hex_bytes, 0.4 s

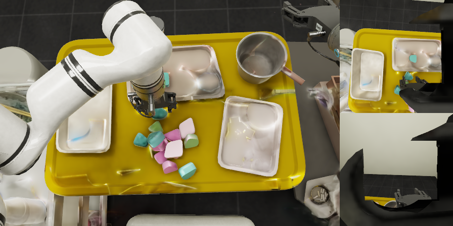R 230 520 356, -13 58 81, 99 2 15, 62. L -67 661 196, 0 100 0, 100 0 10, 46. Camera 700, -6 96 27, 100 6 0

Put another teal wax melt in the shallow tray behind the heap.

8008008008008008000007FD7FF9158008008002AE
